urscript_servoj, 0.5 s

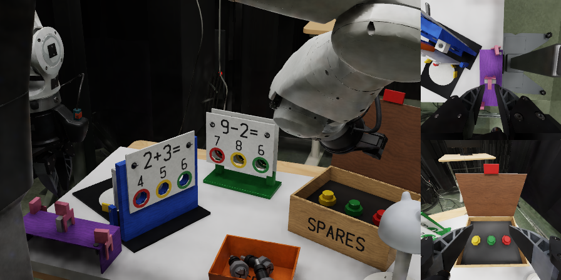R joints -62 -16 25 -98 93 -6 -40, 468 -426 197, 75 -27 -60, -34 -94 -1, 71. L joints -5 -67 52 -116 -81 38 12, 246 65 144, 2 -10 -99, -100 -1 -2, 20. Camera -434 -465 611, 86 30 -42, 33 -94 0
servoj([-1.0863, -0.2849, 0.4280, -1.7190, 1.6251, -0.1058, -0.6942]) # right
rq_move(27) # right
servoj([-0.0894, -1.1696, 0.9118, -2.0310, -1.4182, 0.6568, 0.2164]) # left
rq_move(191) # left

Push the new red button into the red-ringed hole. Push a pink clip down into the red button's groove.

servoj([-1.0809, -0.2523, 0.4332, -1.7538, 1.7294, 0.0188, -0.6964]) # right
rq_move(1) # right
rq_move(190) # left
